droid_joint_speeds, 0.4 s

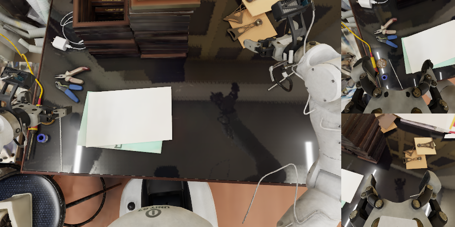R joints -27 -32 69 -99 -21 8 76, 560 -342 230, 78 23 -58, 27 -96 -2, 120. L joints 95 19 -106 -119 -24 10 -44, 441 296 144, 53 -25 -81, -35 -94 7, 120. Camera 252 -47 775, 19 -2 -98, -9 -100 0

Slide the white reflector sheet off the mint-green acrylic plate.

[0.00, 0.00, 0.00, 0.00, 0.00, 0.00, 0.00, 0.00, 0.58, 0.84, -0.01, 0.05, -0.68, -0.03, 0.59, 0.00]
